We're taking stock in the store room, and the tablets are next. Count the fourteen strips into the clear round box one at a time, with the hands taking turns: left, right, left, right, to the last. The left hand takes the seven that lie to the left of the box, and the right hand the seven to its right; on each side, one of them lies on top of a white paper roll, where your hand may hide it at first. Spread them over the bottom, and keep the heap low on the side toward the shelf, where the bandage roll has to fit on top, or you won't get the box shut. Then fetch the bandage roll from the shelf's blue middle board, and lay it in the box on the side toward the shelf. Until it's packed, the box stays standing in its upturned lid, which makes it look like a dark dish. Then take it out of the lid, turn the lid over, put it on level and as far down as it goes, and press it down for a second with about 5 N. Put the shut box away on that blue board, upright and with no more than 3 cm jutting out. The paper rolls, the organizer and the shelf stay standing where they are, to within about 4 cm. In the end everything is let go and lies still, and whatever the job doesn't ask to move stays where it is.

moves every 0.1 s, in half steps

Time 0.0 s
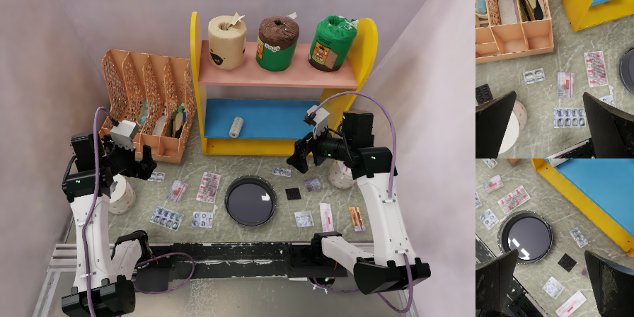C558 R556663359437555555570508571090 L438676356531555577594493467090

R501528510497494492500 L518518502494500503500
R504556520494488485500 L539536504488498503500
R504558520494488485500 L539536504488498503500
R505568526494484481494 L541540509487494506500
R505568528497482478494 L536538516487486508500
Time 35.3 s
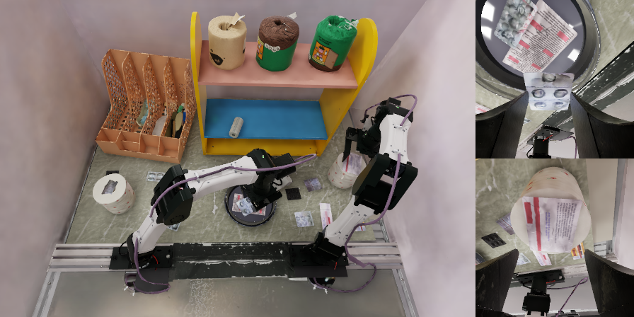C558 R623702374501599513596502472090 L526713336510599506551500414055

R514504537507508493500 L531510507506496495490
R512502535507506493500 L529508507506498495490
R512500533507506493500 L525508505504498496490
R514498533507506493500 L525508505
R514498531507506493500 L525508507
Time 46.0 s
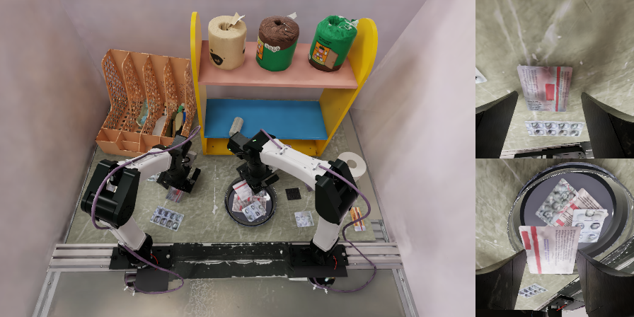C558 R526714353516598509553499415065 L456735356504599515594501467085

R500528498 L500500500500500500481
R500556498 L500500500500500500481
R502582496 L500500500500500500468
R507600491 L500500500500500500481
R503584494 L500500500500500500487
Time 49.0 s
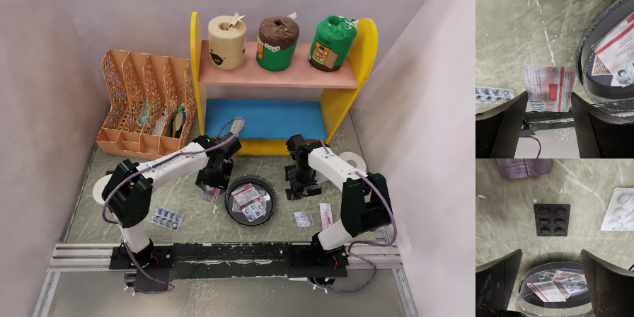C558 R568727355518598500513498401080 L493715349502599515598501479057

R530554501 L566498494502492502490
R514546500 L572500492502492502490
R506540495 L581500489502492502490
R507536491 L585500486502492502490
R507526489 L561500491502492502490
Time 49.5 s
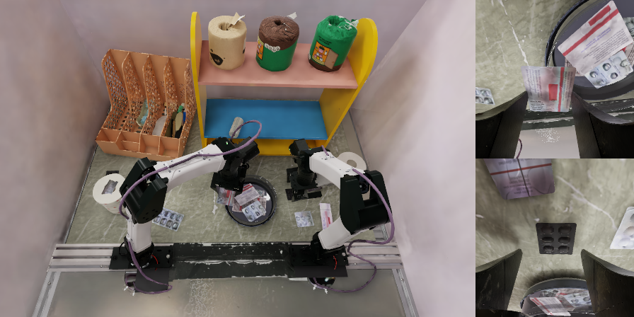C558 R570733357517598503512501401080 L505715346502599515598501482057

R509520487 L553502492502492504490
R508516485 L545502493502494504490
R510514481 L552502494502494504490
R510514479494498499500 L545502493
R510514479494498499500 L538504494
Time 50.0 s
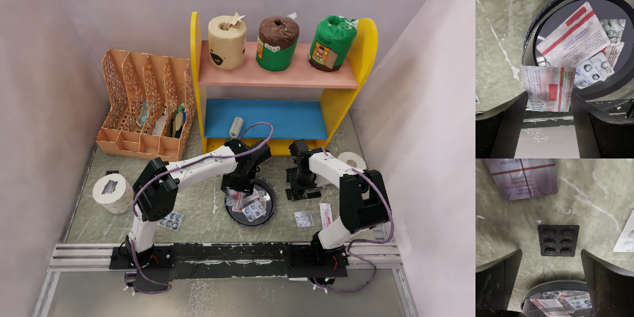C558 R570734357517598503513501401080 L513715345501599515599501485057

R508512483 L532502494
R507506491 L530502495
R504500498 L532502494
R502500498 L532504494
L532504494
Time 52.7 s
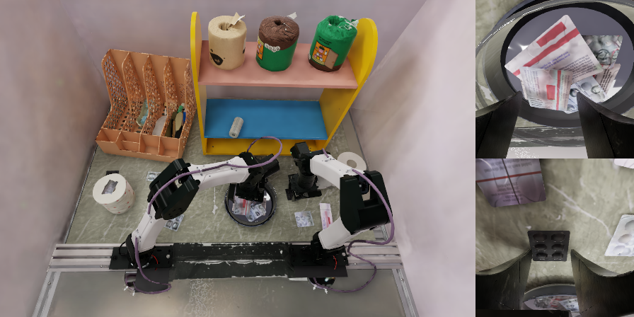C558 R571735355518598502513499401050 L520729344500599517599502487072

R498500504500500500486 L496480496
R498500504500500500492 L494450497
R498498504500500500492 L494444497
R498492504500500500492 L498420498
R498486504 L494406497502498498500
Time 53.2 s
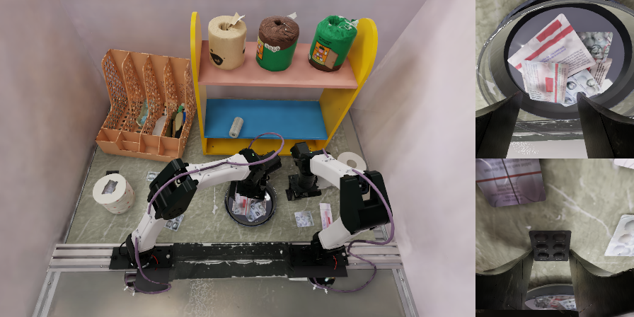C558 R571735355518598502513499401047 L521725345500599517599502487072

R498480504 L491390495504496500500
R498480504 L489408495
R494468505 L461414496504496500500
R491456509504498502490 L435422497504496500500
R489446511506498501490 L422416503506496499500
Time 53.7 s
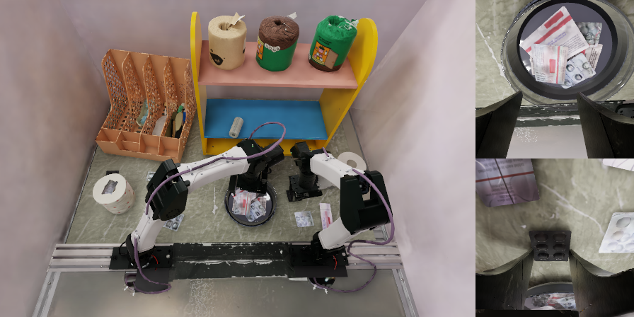C558 R572734353518598499513496401047 L521713345499598518599503488072

R483440512506494501490 L407430511508496497500
R477438511506492501490 L391456519506496499500
R471438507506490501490 L381482518504498502500
R476448505506492501490 L415490516
R478448503506494501490 L426490521508502497500
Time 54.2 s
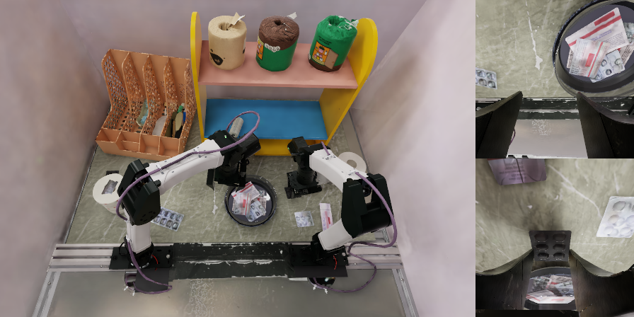C558 R569727354519598500517496402047 L501704347497598519600504494072

R478446503506494501490 L428488522509504495500
R472440505506492503490 L410492522509502495500
R477448507506492503490 L426488521509502495500
R476446505506492503490 L428486522511502493500
R474446501506492503490 L428488522509504495500
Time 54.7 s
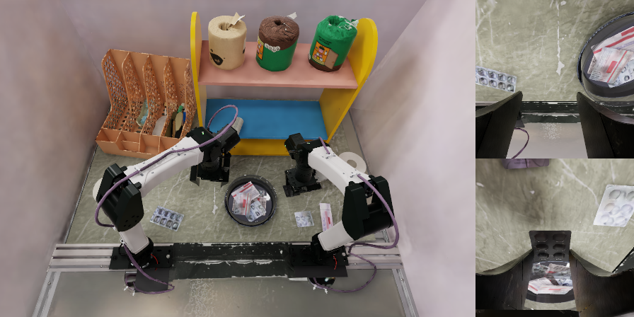C558 R566721353519598500521496402047 L488703350497598522600504496072

R470440501506490503490 L412496520508504497500
R474446503506494503490 L428494518507504495500
R476446501506494503490 L428494518507504495500
R474446499504494504490 L427494516507506495500
R470442497506492503490 L415498518507506495500
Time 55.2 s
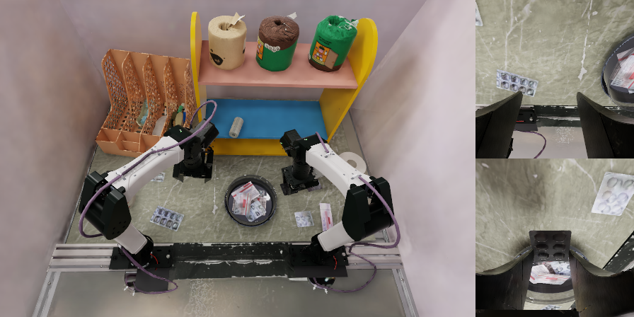C558 R562715353519598501525496403047 L473703353496597524600505498072

R474448501506492503490 L431498512507506493500
R473450497504492504490 L433496512507506493500
R473450497504492504490 L435496513507508493500
R468444498504492504490 L421500515507508493500
R471452497504494504490 L435502513505506493500
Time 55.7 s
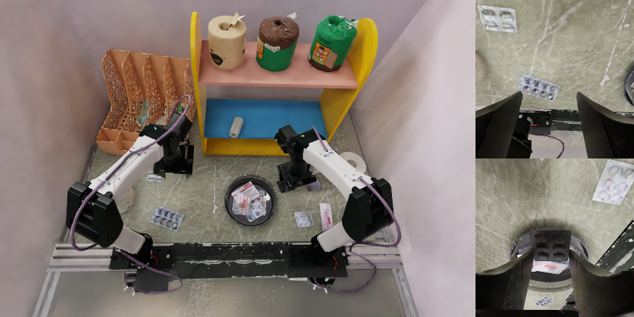C558 R558709353518598503530498405047 L457702357495597526600505502072

R471456495504494504490 L437500511507508493500
R471458493502492502490 L437500513509510493500
R465454494502492504490 L425502515509508493500
R471458497502494504490 L437500513509506493500
R471466495500492502490 L439500515509508493500
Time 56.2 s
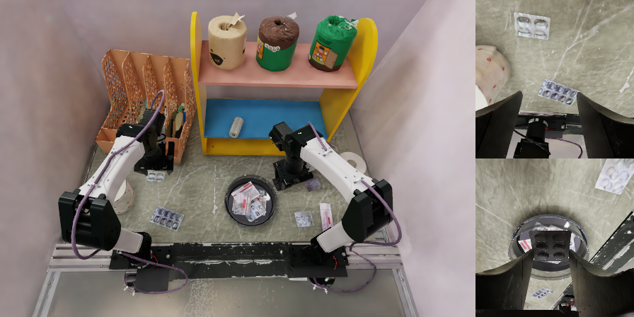C558 R553703352518598506534499406047 L442702359494596527600505505072

R469470492498490502490 L440502517509510493500
R461468492500486502490 L426504519511510493500
R467472496500490502490 L439502515509508495500
R467478494500488504490 L442504517511510495500
R465484492500488502490 L442504519511512495500
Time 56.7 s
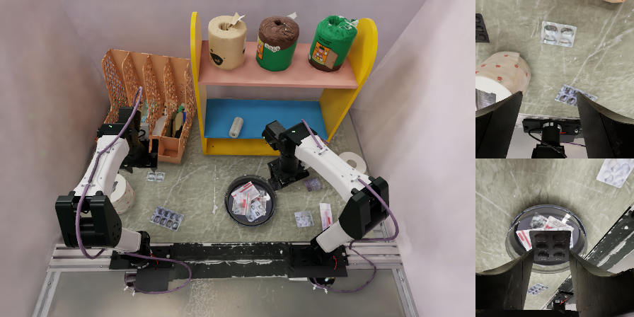C558 R549701351518598506540498409047 L429702361495596529600504506072

R459486491500484504490 L426504523511510495500
R463484494502486504490 L438504521509508495500
R461488496502488504490 L440508525509510495500
R457492497502488504490 L439506533511510495500
R449496496502484504490 L424502539516508496500
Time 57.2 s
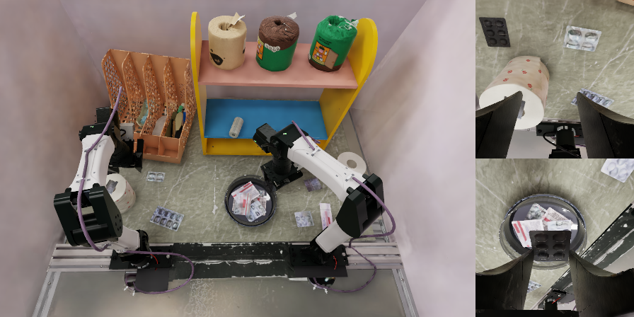C558 R543702349518598506548497412047 L415704362495596528600502508072

R458494499503488506490 L434496538518508498500
R458496501505490506490 L440510537518510498500
R452496503505490507490 L442524537518510498500
R444500502505488507490 L432536540518508496500
R450498504505490507490 L444532535516506496500
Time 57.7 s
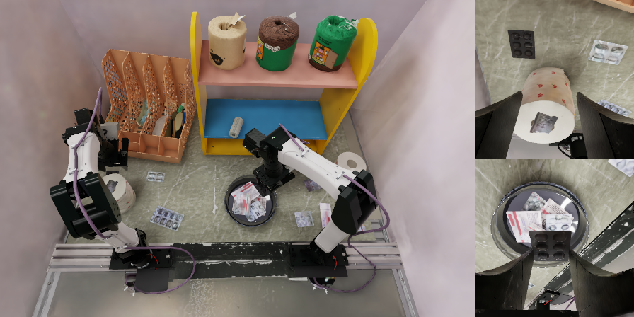C558 R538704347519598506554495416047 L402708365495595531599502510072

R452498505505492509490 L453544532516506498500
R450500504507492509490 L463556530518508498500
R444502502507490509490 L461574529518508498500
R448500504505490509490 L468568520514506496500
R448502504505492509490 L466570522514504496500
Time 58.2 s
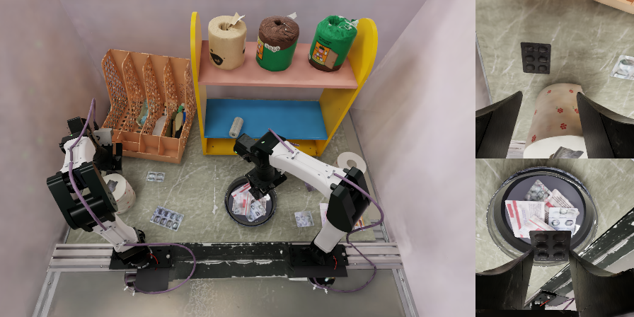C558 R532707345519598508559495419047 L394719367495594533599502511072

R448502506505492509490 L469566526518506498500
R444504502505492509490 L471572526518506498500
R450502502505492509490 L476562519514506498500
R448504502505492509490 L486544518514506498500
R446504502505492509490 L494528517514506498500
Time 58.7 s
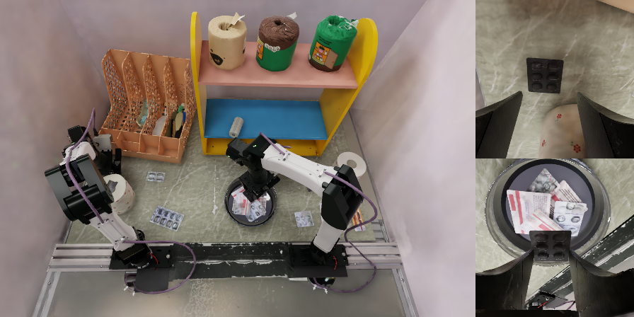C558 R527711345518598509562495422047 L389729369494593535599502512072

R444506500505492509490 L499524512514506498500
R450502502505494509490 L501522508512506497500
R454498503505496509490 L503522506509506495500
R458494505505496509490 L503518506507506495500
R458496505503496510490 L503516506507506495500
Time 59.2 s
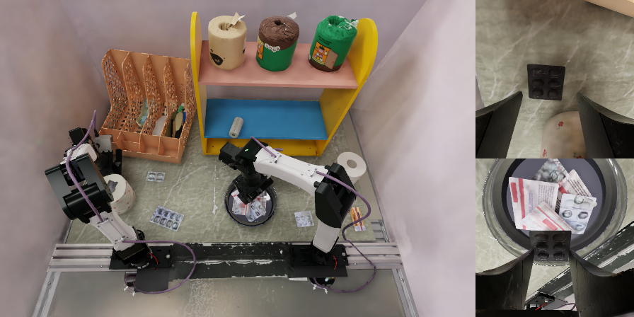C558 R523713344518598510565495424047 L389732370494593537599502512072

R460496505503496510490 L504516504507506495500
R460496503503496510490 L504516504508506497500
R460494503503496510490 L504516502508506497500
R462492502503496510490 L506516501507506495500
R468490504503496510490 L506512501507506495500
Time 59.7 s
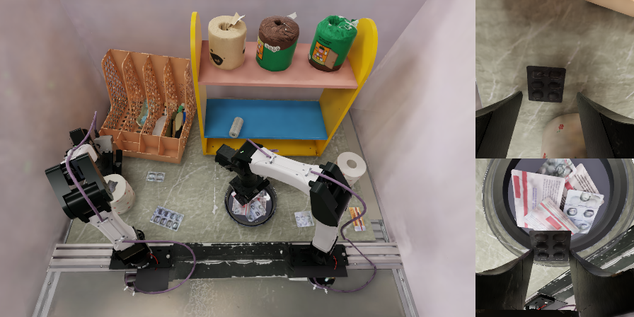C558 R520716344518598510566496425047 L389733370494593537599502511072

R472488503503498510490 L504512502507506495500
R474486503503498510490 L504510502507506495500
R474486503503498510490 L506510501507506495500
R476486501503498508490 L504508502506504495500
R478486501503498508490 L504504504506504497500
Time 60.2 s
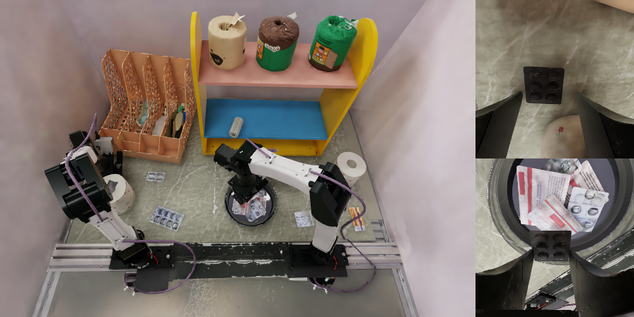C558 R518715344516598511567497426047 L389734369496592539600501510072

R484490500 L500500504
R492496499
hold
hold
hold
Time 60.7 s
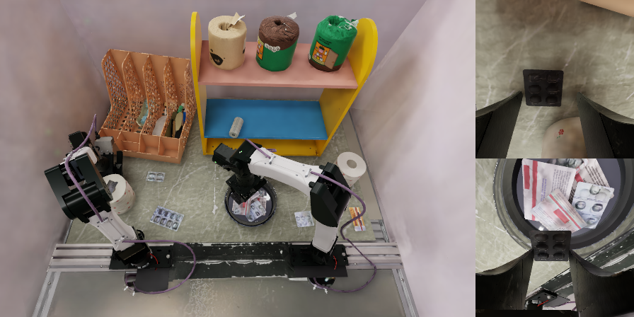C558 R516714344514598512567499426047 L389734370497591541600500508072

hold
hold
R500526500 L500498498498498500484
R500554500 L500498498498498500484
R502578498 L500498500498498500470
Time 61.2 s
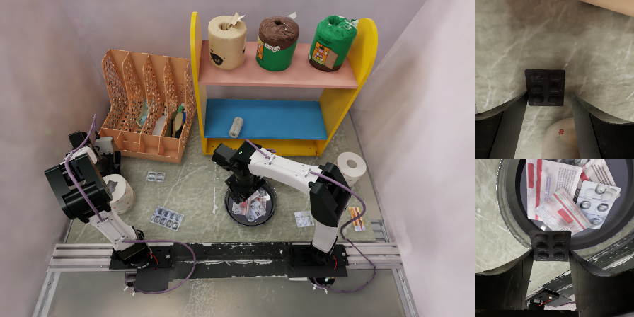C558 R516716344512598513567501426047 L389734370497591541600500508054

R509594493 L500498500498498500481
R506582495 L500498498498498500487
R502564498 L500498500498500500493
R500540500500500500516 L510472497498500500493
R504528498498500500516 L518446496498500500492
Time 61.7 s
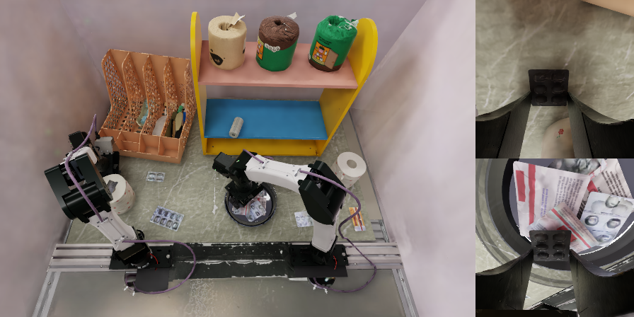C558 R515727345512598513567501426054 L390734370497592540600499509047

R509520493498500498514 L543436491
R513518490 L564430493
R515516490495500494500 L584434494504500504490
R515514490495500494500 L570458492
R513490492497500494500 L570474480
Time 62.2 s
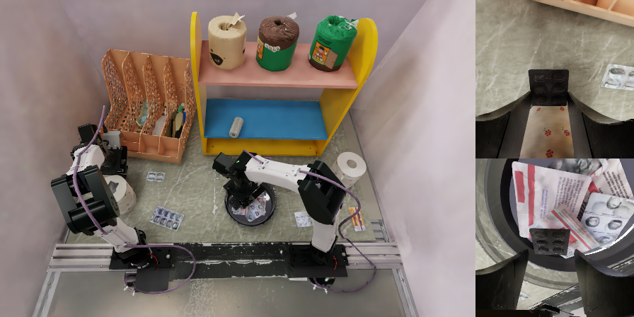C558 R515728345512599513567501426062 L401723369497591542600500506047

R511470493 L570480476496494500490
R511450493 L584474474
R509448495 L566472482
R527438493498492498500 L564470483
R549432488498482498500 L564476479498492500490
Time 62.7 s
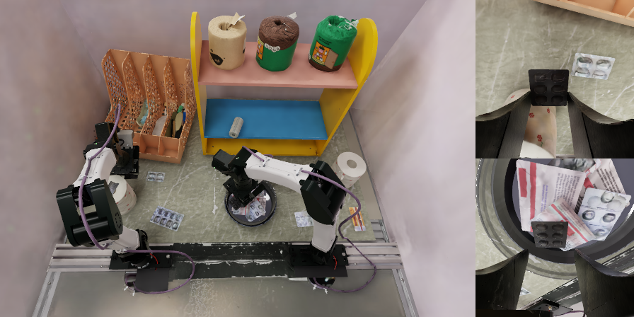C558 R516723344513598511568499426062 L414719367497591541600500506047

R563418487500474498500 L582476475496494500490
R555428490500476500500 L564478481
R573452490500476498500 L562480479498494500490
R591476486497476494500 L562484479498492502490
R611490481497474494500 L578480477500494502490
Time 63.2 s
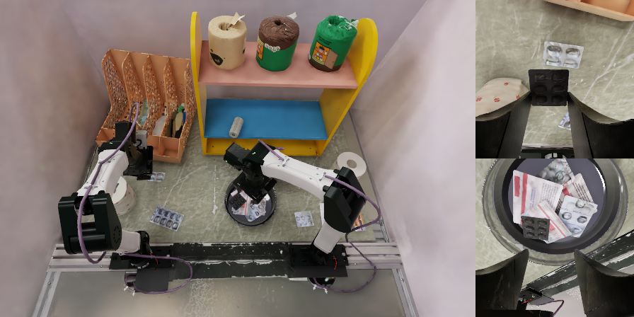C558 R526713343511599513576500434062 L428715365498592540600500505047

R589490486500476496500 L566482482
R585490486500476498500 L560482481502492502490
R583492488502474498500 L560486481500490502490
R601500486500474496500 L576486481498492504490
R581496489500478498500 L563484487502492502490
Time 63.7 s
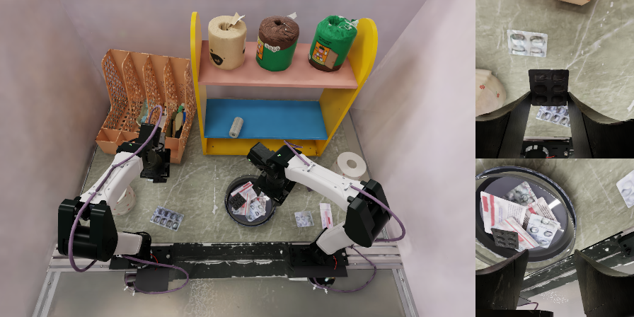C558 R541712340511599513581499442062 L442713361499592539600500503047

R579496489502474500500 L559480491504490502490
R581502487500472498500 L560476497506488501490
R599508483498470498500 L576472499508492503490
R577504487500474498500 L567476502508494501490
R575508487502470500500 L563484501506490503490
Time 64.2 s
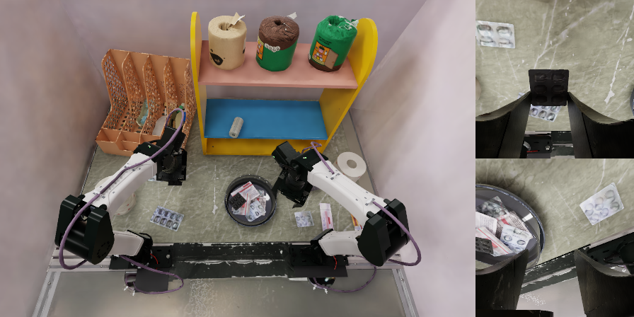C558 R557712339509599514587499450062 L457711358499592539600500502047

R575514485500464500500 L562490499504488504490
R591520484500462498500 L578490497504490504490
R573512490500466500500 L564490501504492504490
R567518490502464500505 L563490503504490504490
R569526490502462500505 L564492501504490504490
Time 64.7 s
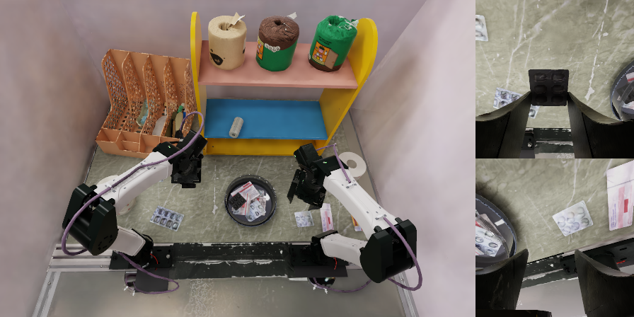C558 R571714336507599515593499463065 L471711356498592538600501503047

R583536486502462500500 L580492499506492503490
R567526490502468500500 L564494499506494503490
R562530495504464500500 L563494501506492503490
R564536497504462500500 L564494501506490503490
R576548493504460502500 L582494499506492503490
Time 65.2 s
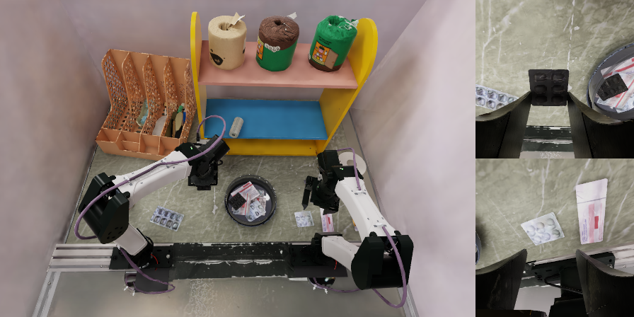C558 R585720334504599513597499474066 L485711353498592538600501503047

R562536497504466502500 L568496498506494501490
R555538502508464501500 L566498496506494503490
R553544504508464499500 L566498496506492503490
R558558499506466499500 L582496497508494503490
R549546502504472500500 L566498498506494503490
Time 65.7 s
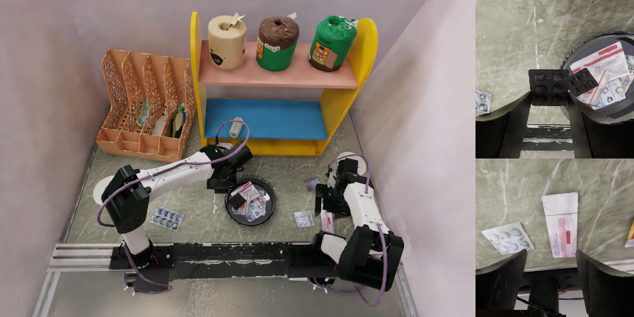C558 R597728331502599513599500486066 L501712351498592539600501502047

R527536509506476499500 L562500497506494503490
R512528513508480499500 L564498497507494505490
R503528510508486499500 L580498495506496503490
R500524504504490502500 L564500495506496503490
R500520504504494502500 L562504493507496505490
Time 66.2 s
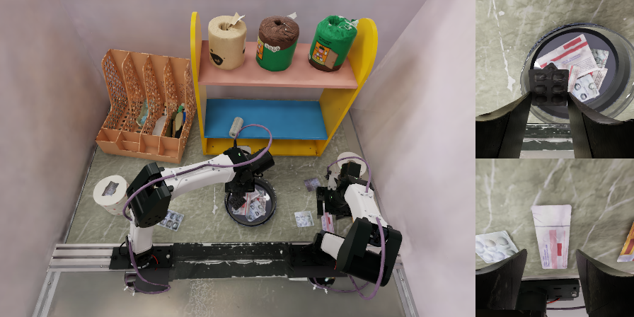C558 R599732332502599515600500493066 L515713349499592539600500502047

R500520504502494502500 L562502493507494505490
R500520502 L574500496507496505490
R500518500 L562502493507498505490
R500514498 L545504493505496507490
R498510498 L534500496507496507490
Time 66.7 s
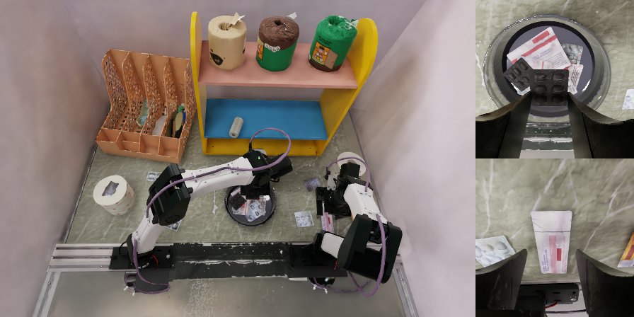C558 R599734333501599515600500494066 L527714347499592539600500503047

R498510498 L532498498507496505490
R498510498 L530500497507498505490
R498508498 L522502496507498507490
R498508498 L520502498507498507490
R500504500 L516502498507498507490
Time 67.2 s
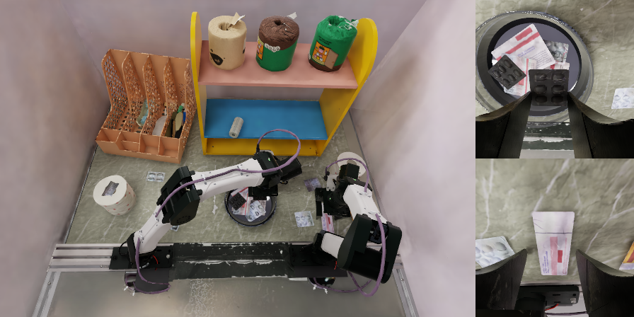C558 R599735333501599516600500495066 L534714347498592539600500504047

L514500498507498505490
L514500500507498505490
L514500500507498505490
L510500501507500505490
L504502500507500505490
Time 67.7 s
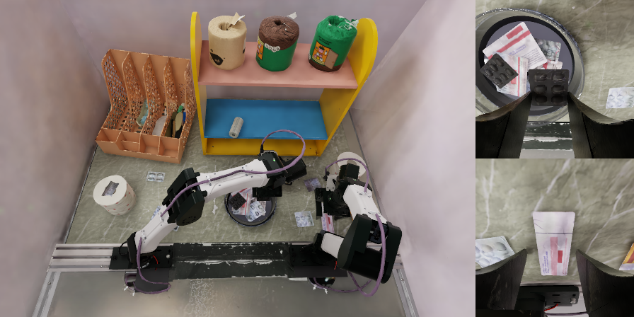C558 R599735333501599516600500496066 L537715346498592539600500504047

L498500500507500505490
L498500502507500505490
L498500502507500505490
R502500500502500500482 L498526502507500505490
R502500500502502500482 L498554502507500505490
R500500500502502500468 L498578502506500503490
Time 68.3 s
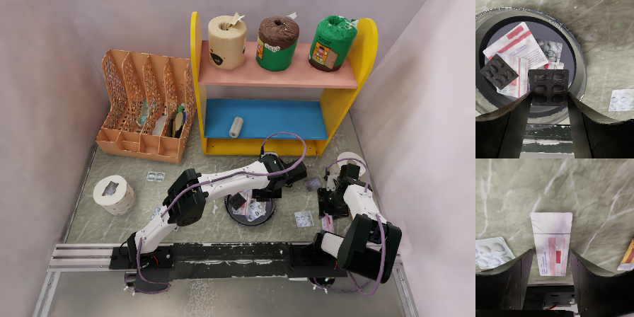C558 R599735333501599516600500496047 L536718346496592540600503504047

R498500498500502500481 L498594504
R496500498500500500486 L505574507
R496500498500500502492 L513556509506498495490
R498490498500502502492 L513534509506498495517
R498482498498502502492 L509524507506500497517
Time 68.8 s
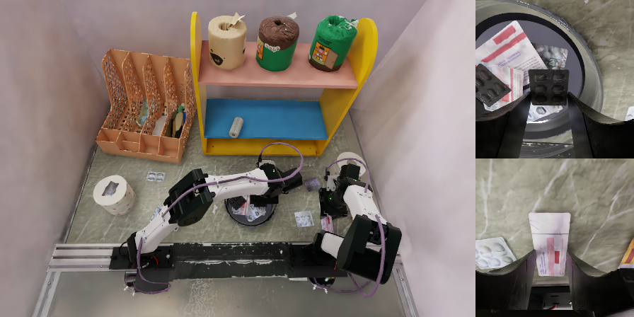C558 R599735333501599517600500496039 L536728346495591541600503504054

R494466499 L502516504504500500514
R492452499498504500490 L500514502
R479442506502508498490 L500482500
R465438512504514498490 L500452500
R471454507500512498490 L500452500
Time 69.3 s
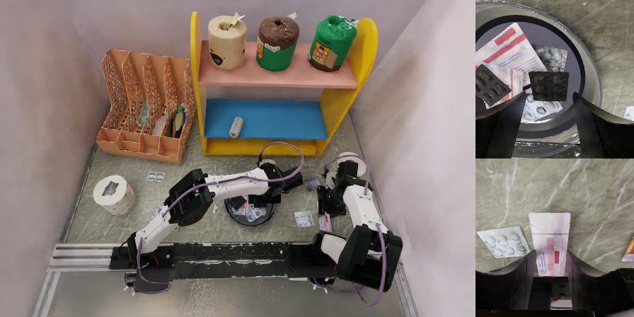C558 R595729333499598518600502495039 L536726346496591541600503504062

R474460503498516498490 L476444501500502500500
R478462504496518496490 L443450496
R475458507497518494490 L421444495496506502500
R473456511501518494490 L411426498498506498500
R475458509501520494490 L414416504497508494500
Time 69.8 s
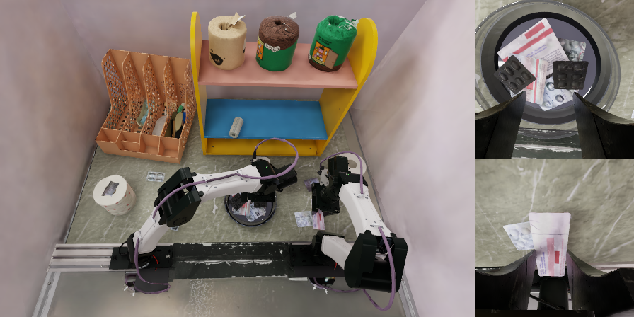C558 R589725333498599516600503491039 L529721345494591540600506503062

R475458507501520492490 L410422506495508494500
R485464508501518492490 L436450501494508497500
R485464510501518492490 L433458496492510499500
R483466510501518492490 L429460492492510499500
R475462513503518492490 L412456490490512501500
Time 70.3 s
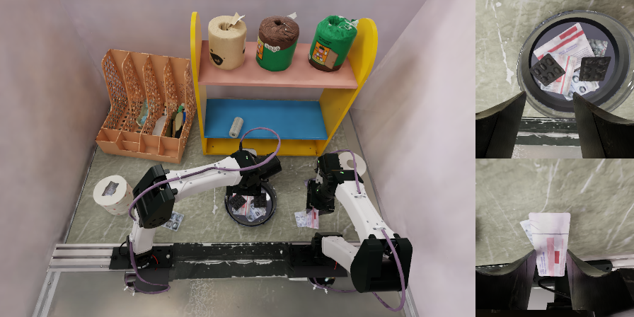C558 R582721333500599515599503484039 L515710346496592539600505500062

R471462513503518494490 L403444495492510499500
R471464511501520494490 L403442495494510497500
R473466511501522492490 L400452489492512499500
R473470511499522492490 L400464487490514499500
R475472511501524492490 L400470487490514499500
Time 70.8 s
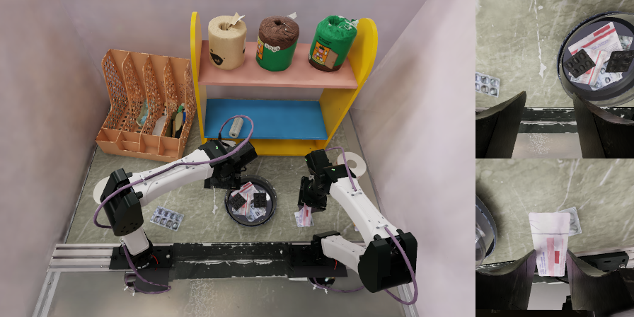C558 R574718334501599515597503477039 L498701346498593537600503498062

R475474513501524492490 L398474488490514499500
R485478512503520492490 L428482486492512499500
R483478514503520492490 L430484486492512499500
R482480514503522492490 L428488486492514499500
R474478515503522492490 L410488486490514501500
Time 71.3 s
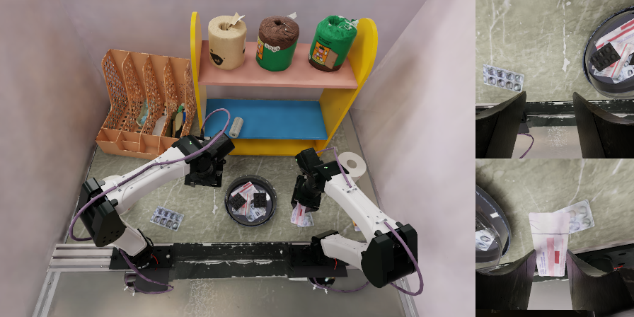C558 R569716334502599514595502469039 L483697346499594533600503494062

R468480516503522492490 L398484488490512499500
R468480518505524491490 L400484485492514499500
R466480518505524491490 L401490483490518499500
R480482516505520491490 L433496481492518499500
R480482516505520491490 L436500483490518499500
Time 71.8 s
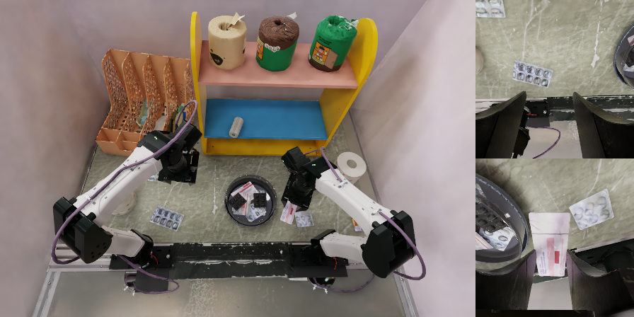C558 R562716335503599513592502462039 L466694346499595531600504494062

R478484517505518491490 L432504484490518499500
R468482518505518491490 L416504484490518497500
R464484520505518491490 L404504485492516497500
R464484520507520491490 L409502482492520497500
R464484520507520491490 L413506482492522497500
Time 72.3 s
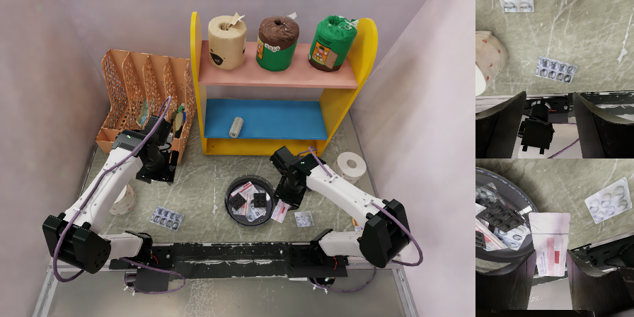C558 R554715335505599512589501454039 L447693346498596527599504491062

R478484519507516491490 L446508484492522497500
R478484519507514493490 L446512484493522495500
R476486519507514493490 L440512487493522495500
R468486518507514491490 L424514487493520493500
R462488518507514491490 L414514488495518494500
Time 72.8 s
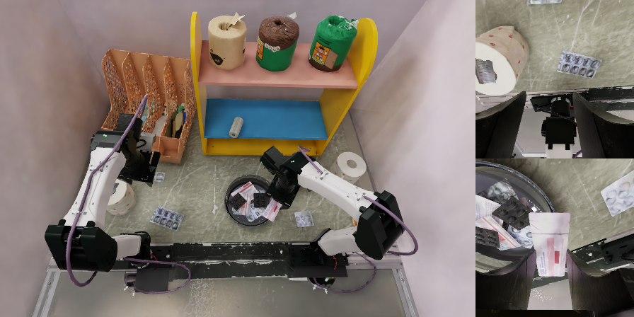C558 R547715336506599511586501449039 L432694345498597522599504488062

R462488518507514491490 L420518489495522494500
R464488518507516491490 L422522491493526493500
R478486519507512493490 L453520493495524493500
R478486519507512491490 L451524496493524493500
R476488517507512491490 L450522500497522492500
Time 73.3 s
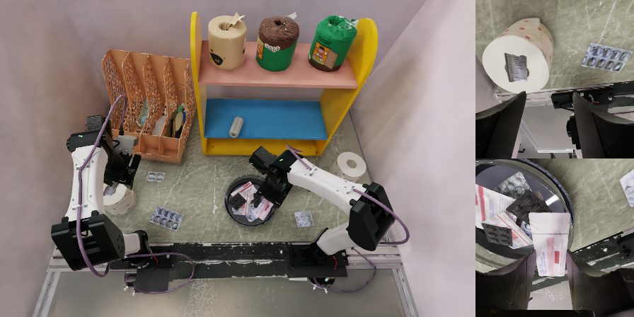C558 R541715337507599511583501445039 L418696343499598519598505483062

R470488518507510491490 L441522499497518492500
R476490515507510491490 L446520502499514492500
R482488514507510491490 L459518507501518494500
R486488516507508493490 L469514514505516493500
R488488516507506493490 L472514515507514493500
